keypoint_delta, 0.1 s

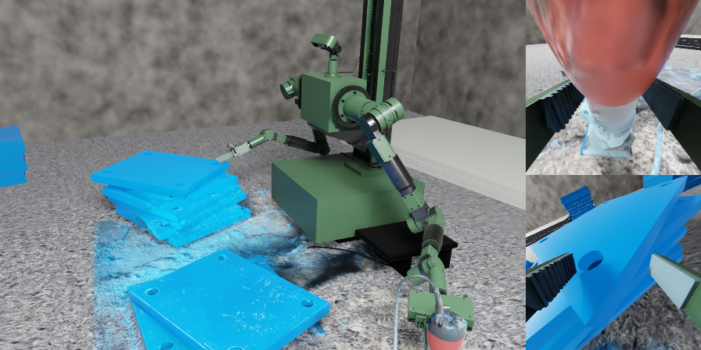R -215 720 2193, -87 37 -32, -21 31 93, 86. L 427 765 893, -24 24 -94, -97 0 25, 64. Camera 965, 0 34 94, 100 0 0

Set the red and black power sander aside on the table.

R500500500499501504501498496 L499500499537498490457498510
